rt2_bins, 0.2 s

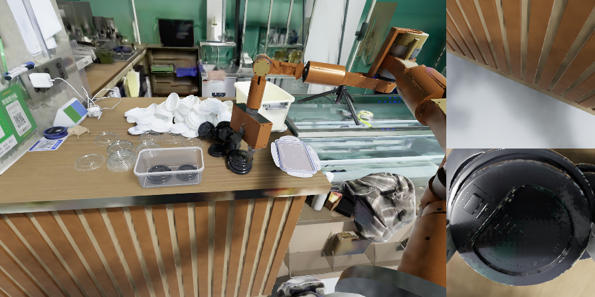R 572 -409 47, 3 9 -100, 100 -7 2, 67. L 652 473 -329, 74 1 -67, 0 -100 -2, 84. Base. Head -32 34. Camera 107 -28 460, 70 -45 -56, -52 -85 4

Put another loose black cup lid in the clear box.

0 128 128 128 128 128 128 69 128 128 128 128 128 128 1 128 128 128 128 128
